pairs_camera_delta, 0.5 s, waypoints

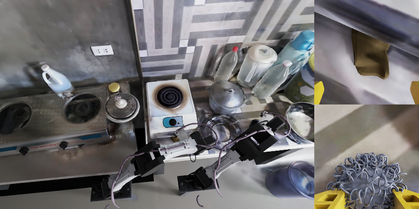R 624 132 1026, 34 -9 94, 87 42 -27, 38. L 138 231 955, -24 11 96, 86 -43 26, 93. Camera 978, -3 -53 -85

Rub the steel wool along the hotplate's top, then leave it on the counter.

R: position x=+0 y=+0 z=+0 rotation rx=-0.1 ry=+0.1 rz=+0.0 grip=+39 | L: position x=-3 y=-1 z=+4 rotation rx=+0.0 ry=-0.1 rz=-0.1 grip=+1
